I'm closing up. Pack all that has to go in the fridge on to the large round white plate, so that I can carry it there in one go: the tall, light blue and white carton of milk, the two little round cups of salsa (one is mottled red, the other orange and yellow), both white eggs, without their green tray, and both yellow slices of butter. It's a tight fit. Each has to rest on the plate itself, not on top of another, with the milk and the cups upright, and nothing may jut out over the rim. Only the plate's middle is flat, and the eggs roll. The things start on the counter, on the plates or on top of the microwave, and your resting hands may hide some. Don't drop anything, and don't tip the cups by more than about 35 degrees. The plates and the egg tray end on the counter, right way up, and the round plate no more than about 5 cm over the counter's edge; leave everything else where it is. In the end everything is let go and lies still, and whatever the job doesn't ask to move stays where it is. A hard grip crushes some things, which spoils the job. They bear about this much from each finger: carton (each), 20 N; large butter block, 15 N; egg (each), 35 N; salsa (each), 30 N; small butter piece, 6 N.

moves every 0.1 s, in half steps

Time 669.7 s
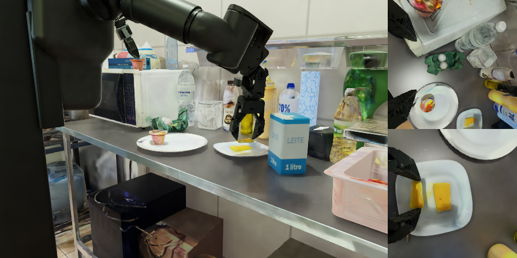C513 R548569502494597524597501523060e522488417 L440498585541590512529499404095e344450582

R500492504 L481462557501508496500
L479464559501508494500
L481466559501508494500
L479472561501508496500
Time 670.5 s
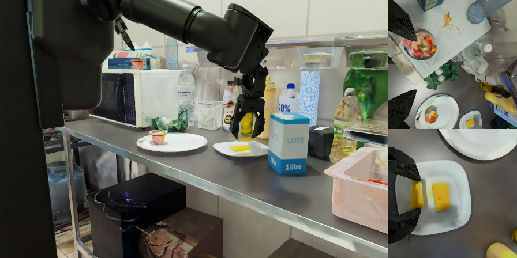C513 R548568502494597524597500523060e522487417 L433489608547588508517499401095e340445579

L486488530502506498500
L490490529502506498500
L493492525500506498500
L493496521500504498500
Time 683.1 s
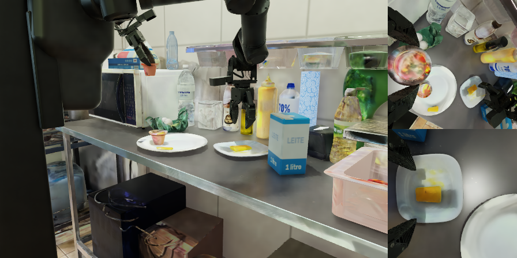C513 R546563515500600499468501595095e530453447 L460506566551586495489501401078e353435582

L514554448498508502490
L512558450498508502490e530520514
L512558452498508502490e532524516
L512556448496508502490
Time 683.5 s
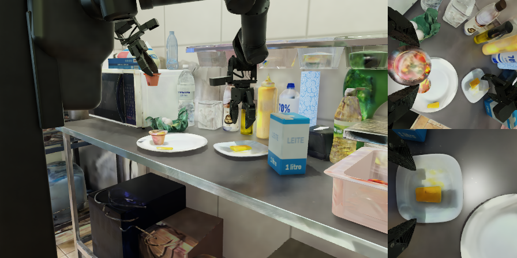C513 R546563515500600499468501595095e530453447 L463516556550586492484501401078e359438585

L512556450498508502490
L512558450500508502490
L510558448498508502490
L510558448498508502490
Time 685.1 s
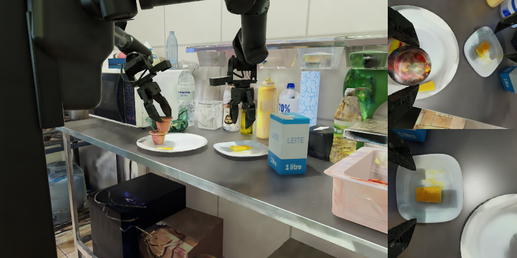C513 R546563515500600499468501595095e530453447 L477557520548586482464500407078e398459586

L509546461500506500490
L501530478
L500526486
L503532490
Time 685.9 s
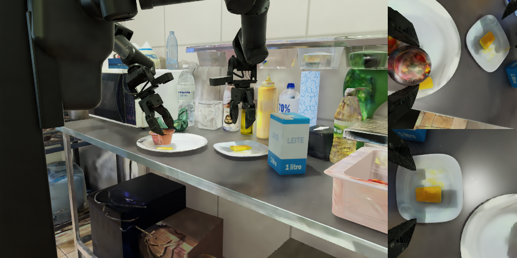C513 R546563515500600499468501595095e530453447 L479568515547586482462501407078e404467584

L496522497
L495520495
L498518496
L498518496
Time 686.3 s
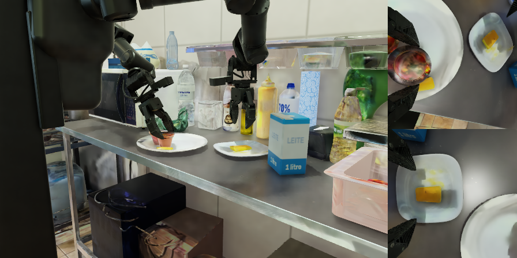C513 R546563515500600499468501595095e530453447 L479571515547586482462501407078e404469583

L498516496e494520499
L496510497498502502517e494516499
L498504496498500502517
L500500500500500500515
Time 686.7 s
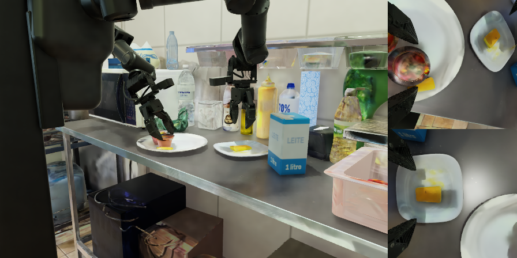C513 R546563515500600499468501595095e530453447 L479572515547586481462500407090e404471583

L496502499500500500508
L496502499
L496502499
hold
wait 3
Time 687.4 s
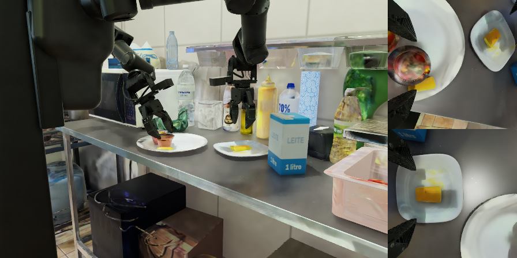C513 R546563515500600499468501595095e530453447 L478573515547586481462500407095e403471583

R498518500500500500464 L487476506
R498534498500500500464 L475454511
R494546499500500500468 L480446531500488498500
R494550497500502500481 L484452546500476498500
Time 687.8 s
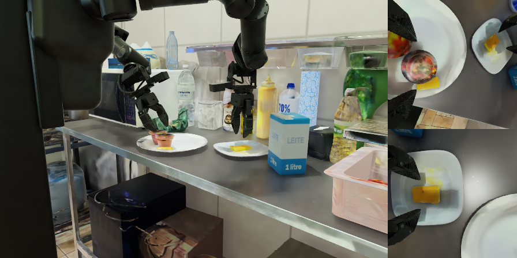C513 R546570515500600500469500595062e530456449 L474565519547587484468500405095e397468586

R494552497500500502494 L488470552498466496500
R496552497 L496482553498464496500e443516511
R496538499 L492492551498462498500
R494524499 L494492549498462498500
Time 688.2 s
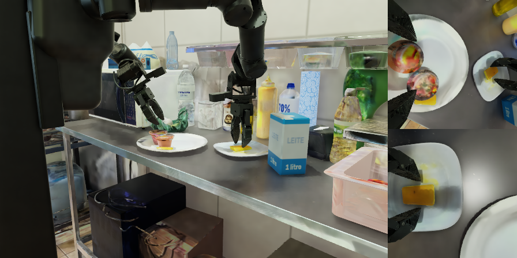C513 R546578514500600500469500595059e529460451 L472562530552586497494500400095e386470588

R498512500500500500489 L492494547496464499500
R500506500500500498489 L494494551498462496500
R500502502500500498485 L492494553498462498500
R494502501500500500489 L492494547496464499500
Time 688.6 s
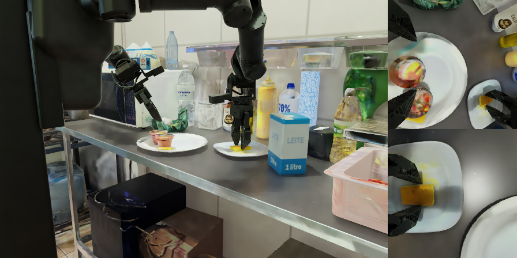C513 R546579514500600500469500595046e529461451 L471560541552585509521498402095e379472588

R496502500500500500493e500508498 L494492551498462496500
L492494549498462498500
R496478500 L492496549498462498500
R498454500 L494494551498462498500e477524495
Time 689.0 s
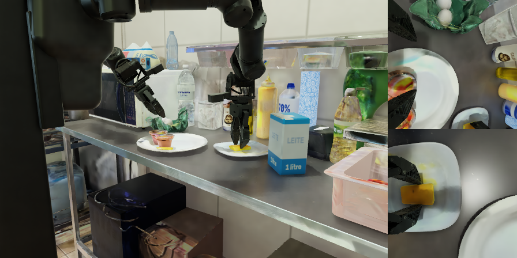C513 R545577514500600499469501595044e529460450 L469559552549584523547497412095e374474588

R504440503 L492494549496464499500e477524493
R505438505 L494494551496462497500
R503462506 L494494553498462498500
R505484505e501504492 L492496551498462498500
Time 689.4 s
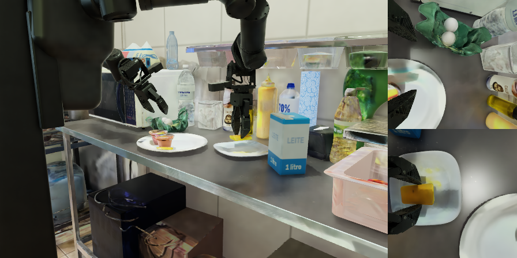C513 R546568515500600500469500595044e530456447 L467557565542584536571494430095e371478587

R502496502 L494494553498462498500
L494496551498462498500
L496492551500464496500
L494494549498464498500
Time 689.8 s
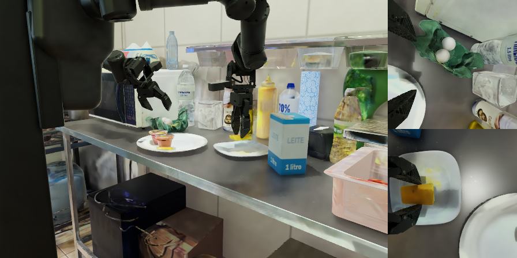C513 R545568515500600500469500595044e530456446 L466556574533584544586493449095e372480586

L494496551498462498500
L498494551498462496500
L495494545498466498500
L497494541500472498500
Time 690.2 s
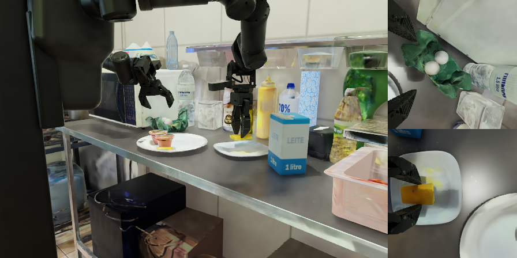C513 R546568515500600500469500595044e530456446 L464555584522584550596491472095e374482586

L500496532500478498500
L499498524498482498500e519486504
L500496520498484498500e519480506
L502492520502488500500
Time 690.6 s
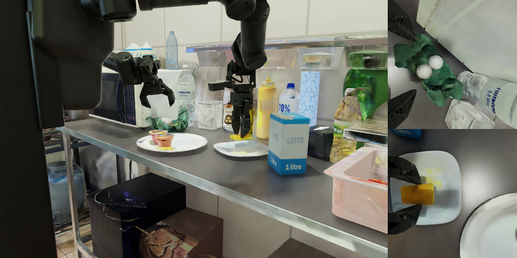C513 R546568515500600500469500595044e530456446 L463555589516584551598490485095e377480586

L502496516502490500500
L501498512500492498500
L499498512500492498500e513480504
L499498510500492500500e517474506
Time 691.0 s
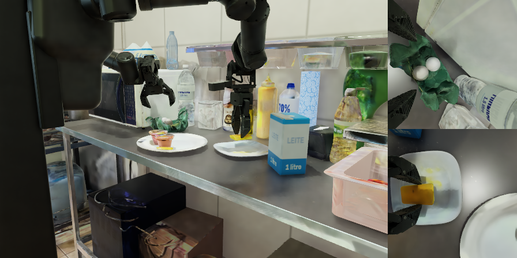C513 R546568515500600500469500595044e530456446 L463555591513584552599490491095e379479587

L502492514502494500500
L503494510
L501498506
L500498504e508486503
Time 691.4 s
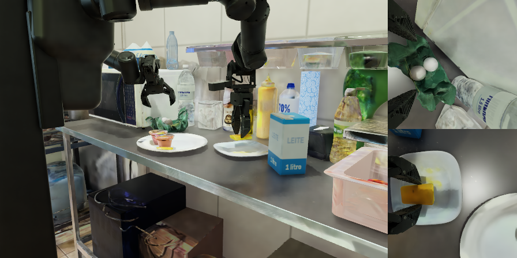C513 R546568515500600500469500595044e530456446 L463555593512584553599490493095e380477587

Le508486503
L504494501
L504498500
hold
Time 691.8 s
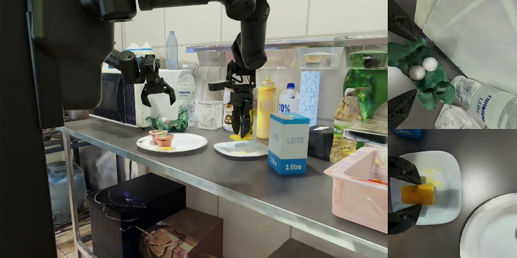C513 R546568515500600500469500595044e530456446 L463554593513584553599489493095e381476587

hold
hold
hold
hold
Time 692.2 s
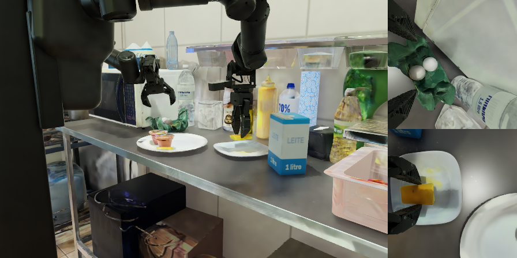C513 R546568515500600500469500595044e530456446 L463554593512584553599490493095e381476587

R476500499496498499500
R451500498491496495500
R428498501491492495500
R424496501491492493500
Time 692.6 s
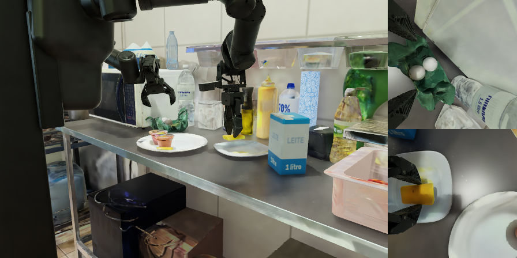C513 R537568514505600495468506595044e530455447 L463554593513584553599490493095e381476587

R423496499491492493500
R421498500489492493500
R423498499489492493500e497512523
R422498502489490493500e495516525
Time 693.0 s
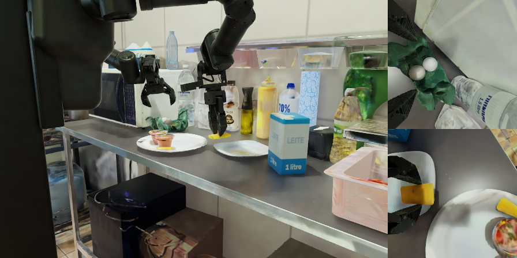C513 R524567514511599487465516592044e529455451 L463554593513584553599489493095e381476587

R420502502491492495500
R417502500491492495500
R421498500489492493500
R421498500489490493500
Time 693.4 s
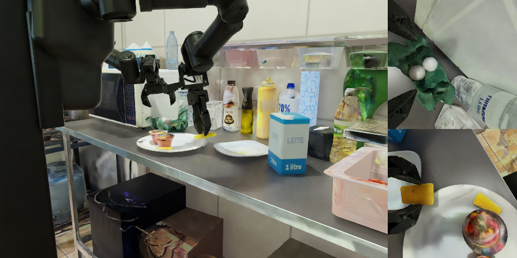C513 R510566514517597481463524590044e527457458 L463554593513584553599489493095e381476587

R426500501491490495500
R433502498492492497500
R460500499496496499500
R470510500496496499500e492520517
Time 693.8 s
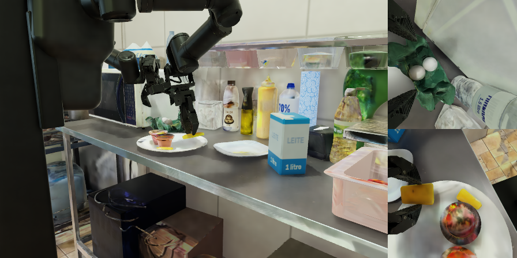C513 R500566514521595478461529587044e524459466 L463554593513584553599489493095e381476587

R472518499e489526522
R474518499
R488518499
R496522500
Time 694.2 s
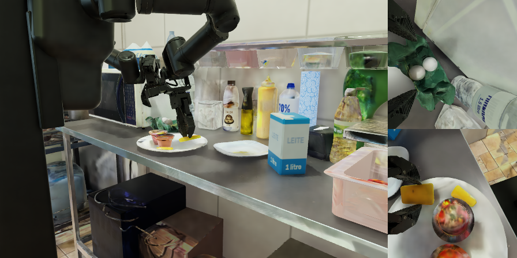C513 R497570514521595477461530587044e523462468 L463554593513584553599489493095e381476587

R498524498
R496520499
R496516499
R496514499
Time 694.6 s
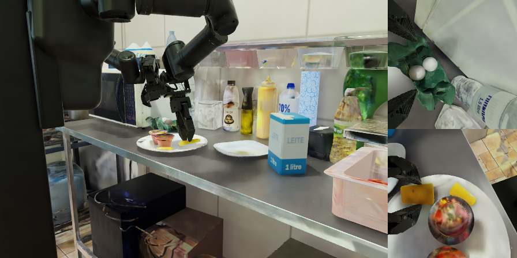C513 R497573514521595477461530587044e522464469 L463554593513584553599489493095e381476587

R498514498
R498514498498498498500
R498512498
R496508499
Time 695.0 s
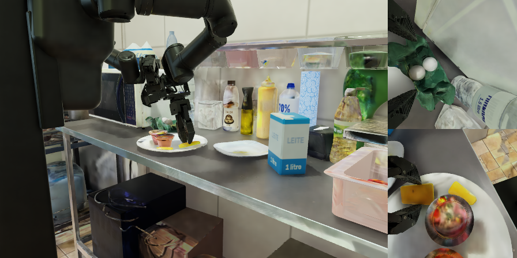C513 R497575514522595476460531586044e522465470 L463554593513584553599489493095e381476587

R498506498500500500513
R498504500500500500513
R498502500500500500510
R498502500500498500505
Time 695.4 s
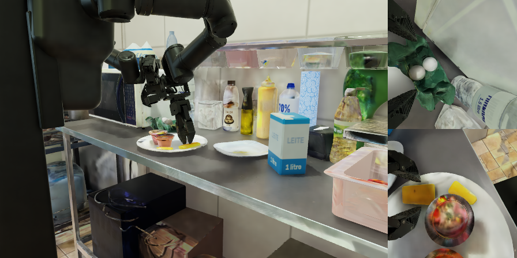C513 R497575514522595476461531587055e522465470 L463554593513584553599489493095e381476587

hold
hold
hold
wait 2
R502470498 L501510508494500503460
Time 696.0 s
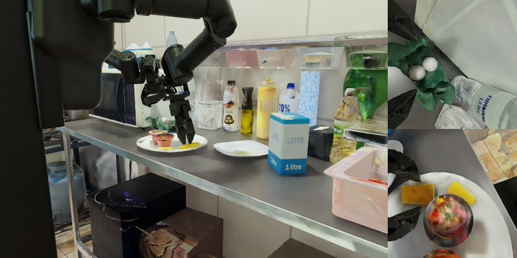C513 R496575513522594476460531586056e522465469 L463555593512585552599490493094e381475587

R502440498500502500500 L502522518489500507460
R523434489504518501500 L503522528489500507460
R542442481510530501500 L503522528489500505473
R536466481506522501500 L502512518494500503489e506478503
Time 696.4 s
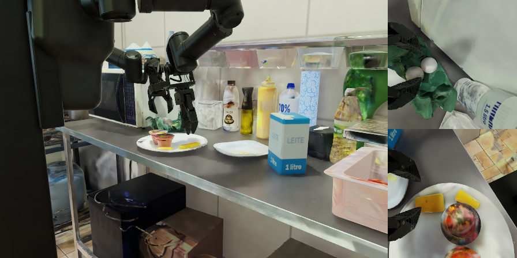C513 R501564511519595477470528591056e526459461 L464560596508589544600494493052e381475588

R536474477506524501510 L502514518496500502500e512478503
R546474468508534503510 L502524520495502505500
R558470465510540503508 L501534526
R558470465510540503500 L503538522
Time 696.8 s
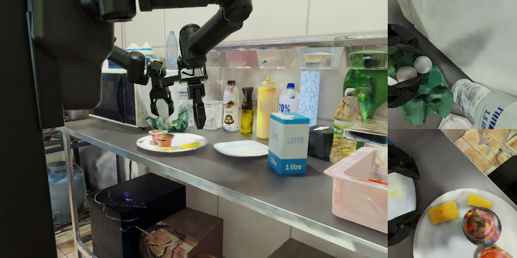C513 R510559505513597479491523597065e530457448 L465565601507590542600495493050e383473588

R556470465510540503508e512504414 L499534510
R558468465510540501508e508506414 L495524505
R556472463508540503506 L496512500500500502481
R554472461508540503500 L498506498500500502481
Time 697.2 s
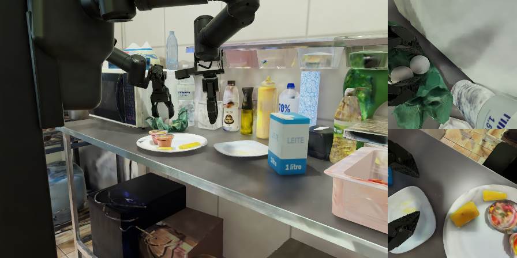C513 R521554498506598482518516597072e531457433 L465568602507590542600496493043e384474587

R558470465510542503508 L498506496500500500485
R556468465512540503507 L496504499500500500492
R558468465510540501506 L496506499498500500492e504488501
R558470465510542501500 L496506499498500502492e506486501
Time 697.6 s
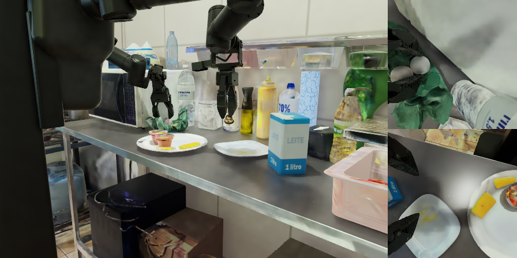C513 R532548491500599488544510589079e529456419 L465568602507590542600495493040e384473588

R558470467510540503508 L496486499
R562468464510540503507 L496470499
R562468464510542501506e483508446 L500444500
R560468464512542501500e482508450 L504428501
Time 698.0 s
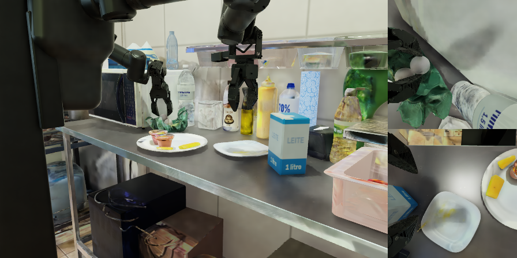C513 R543542484497600496567505574086e527456409 L464562601505591542600497493040e383470588

R556474461510540503509 L506434503
R560474460510542503509 L506448503
R562474464510542501507 L504472501
R562478462510540501500 L504486501
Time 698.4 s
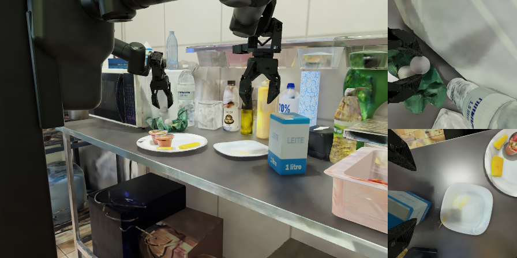C513 R555537477495600504585502553094e524456402 L464554602506591542600497493040e382466589

R560484464510538501500 L500496502e504482501
R560490464510540501500 Le504478501
R536494477506524501500 L502494502
R530500478504520501500 L502496500
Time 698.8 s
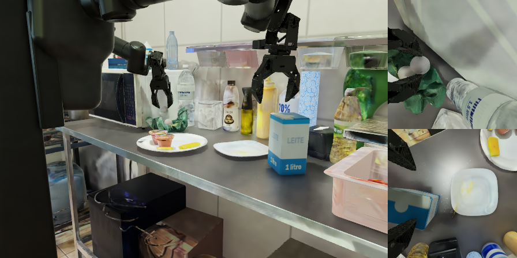C513 R564536472496599511594500533095e522456398 L464553602506591542600497493040e383463589

R532502480504522503500
R532502478504520501500
R526502483504516501500 Le506480501
R520504485504514501500 Le508478501
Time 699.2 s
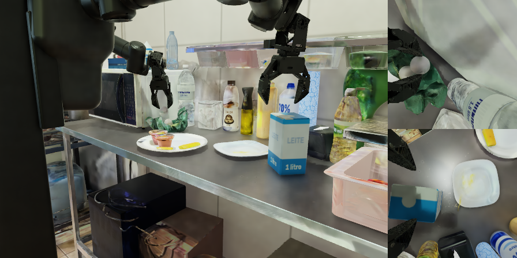C513 R569536468497599514598500522095e521456397 L464554602506591542600496493040e383462589

R520504485504514500500 L502496504
R517504488502512500500
R513502488502510502500
R511502491502508502500
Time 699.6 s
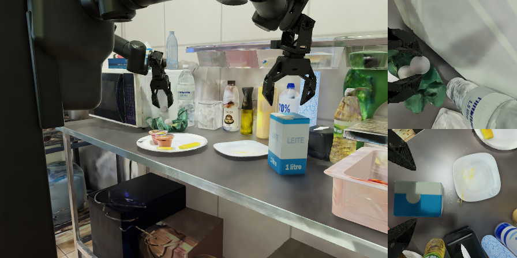C513 R572537467498599516599500515095e521456397 L465553602506591542600496493040e384461589

R511500493502506500500
R509500493502506500500 Le506482499
R509502493502506502500 Le506480499
R509502493500506502500 L500496502
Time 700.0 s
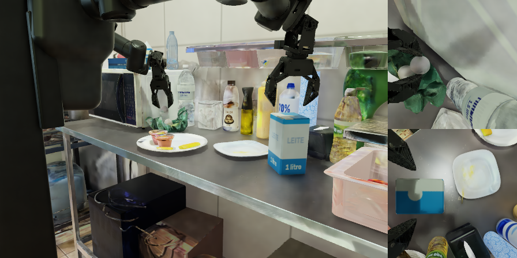C513 R574537465498598517599500511095e521456397 L465553602506591542600496493040e385459589

R505500495
hold
hold
hold
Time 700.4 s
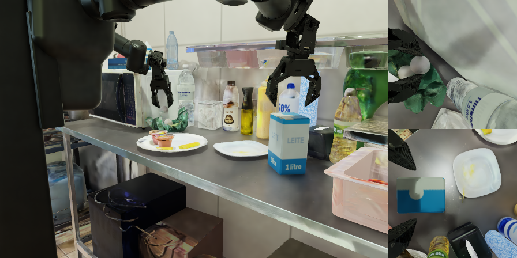C513 R574538465498599517599500510095e521456397 L465553602506591542600496493040e385459589

hold
hold
hold
L497494476500504500490
L496488452500508500490
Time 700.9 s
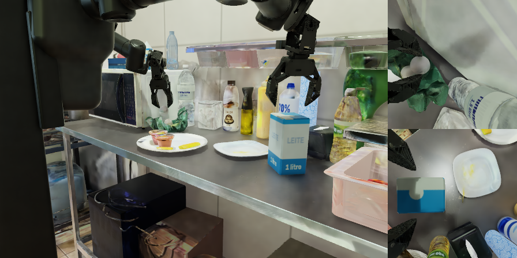C513 R574537465498599517599500510095e521456397 L464552599507591542600496492040e385458589

L496484436500512500490
L496482432500512500490
L495484430500514500490
L495484430500514500490
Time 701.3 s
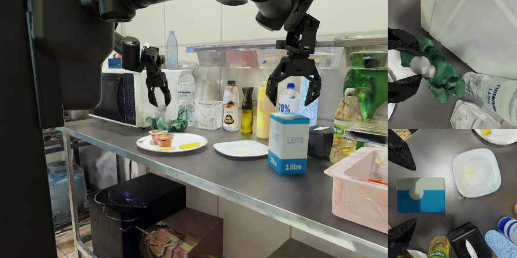C513 R574537465498599517599500510095e521456397 L463549585511591541598496483040e386457589

L493486430500514502490
L495488430500516502490
L495490428498518502490e526476495
L495492428498520502490e530474494
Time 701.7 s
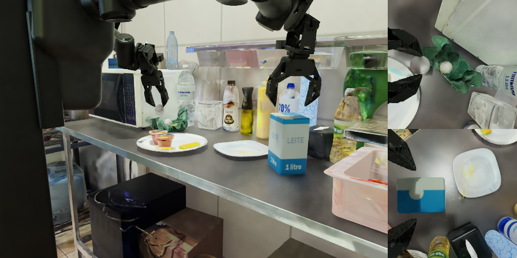C513 R574537465498599517599500510095e521456397 L462547571514591539596497472040e390455588

L496494432500524500490
L493500430500526500490
L491506431500528502490
L493508428500530504490e537480489
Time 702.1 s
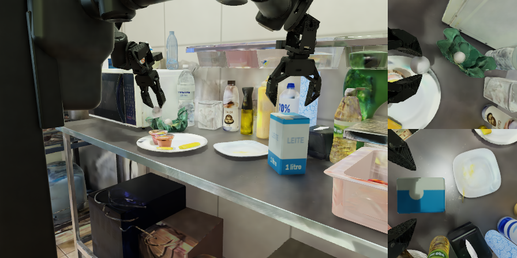C513 R574537465498599517599500510095e521456397 L462547557521591536589498454040e395453587

L493512430499532504490e539478487
L494512432500534502490
L492516434500536502490
L489518431499536504490
